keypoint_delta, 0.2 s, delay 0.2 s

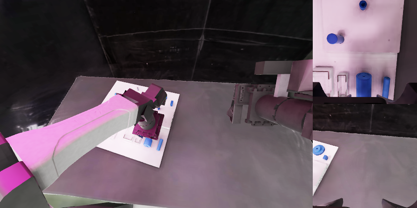R 249 352 202, 2 69 73, 100 0 -3, 74. L -51 512 190, 7 98 19, 96 -2 -29, 47. Camera 566, -3 82 57, 100 3 0

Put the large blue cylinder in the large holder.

R500500500 L506519507486503496495500493
